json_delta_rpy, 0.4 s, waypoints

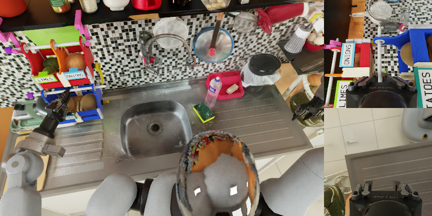R 442 -492 302, 0 0 -100, -12 99 0, 48. L 324 483 518, 99 -14 7, 8 3 -100, 10. Camera -108 80 1127, 54 7 -84, 12 -99 0

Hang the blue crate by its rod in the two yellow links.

{"right": {"grip": 0.49}, "left": {"position": {"x": 15.5, "y": 0.4, "z": -1.0}, "rotation": {"roll": -0.2, "pitch": -0.2, "yaw": 0.0}, "grip": 0.00}}
